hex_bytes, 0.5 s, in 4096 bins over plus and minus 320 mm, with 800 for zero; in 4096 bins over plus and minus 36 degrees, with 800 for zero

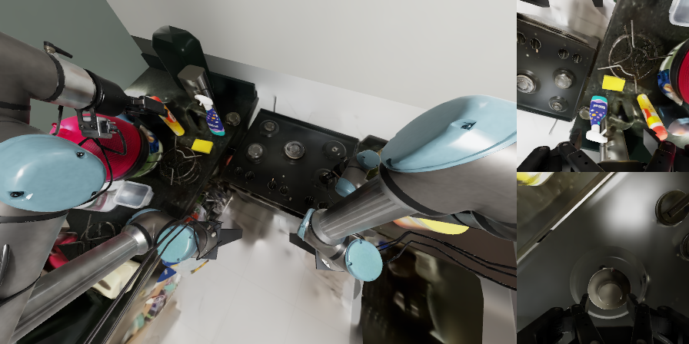R 376 812 289, -7 99 15, -90 0 -43, 57. L -336 330 327, 4 87 48, -100 1 7, 87. Camera 855, -4 93 37, 100 4 0

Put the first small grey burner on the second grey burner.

80380181D8077FB7FF76A800800800800800800000
